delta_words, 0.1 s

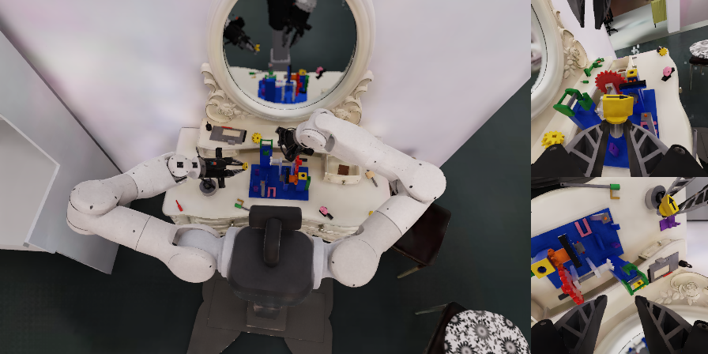R 79 940 622, -32 89 32, -83 -43 37, 33. L -83 1023 582, 86 45 25, 10 33 -94, 13. Camera 1242, 1 88 47, 100 -1 0

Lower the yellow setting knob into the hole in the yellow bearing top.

R left 78 up 10 near 25 tipaway 5 ccw 16 tipright 5 close 1 L right 0 tipaway 0 close 13
